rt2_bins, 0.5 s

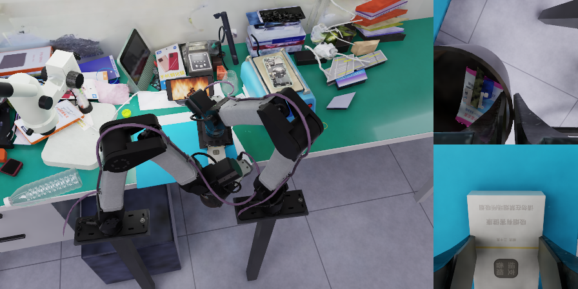R 224 -97 32, 43 -3 -90, -2 -100 2, 50. L 78 -102 -45, 30 -46 -84, -87 -50 -3, 6. Camera -451 -8 1037, 56 -8 -83, -14 -99 0

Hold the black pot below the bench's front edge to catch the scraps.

0 141 124 129 128 127 129 128 128 128 128 128 128 128 255
